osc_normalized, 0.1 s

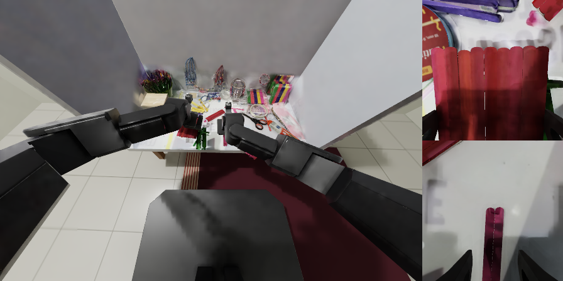R 567 -53 41, 41 1 -91, 2 -100 0, 39. L 568 128 75, 28 -5 -96, -18 -98 0, 92. Base. Camera 219 26 528, 51 0 -86, 0 -100 0

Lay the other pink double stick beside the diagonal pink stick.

[0.047, -0.040, 0.010, 0.004, 0.005, 0.039, 0.19, 0.000, 0.000, 0.000, 0.000, 0.000, 0.000, -0.74, 0.000, 0.000, 0.000]
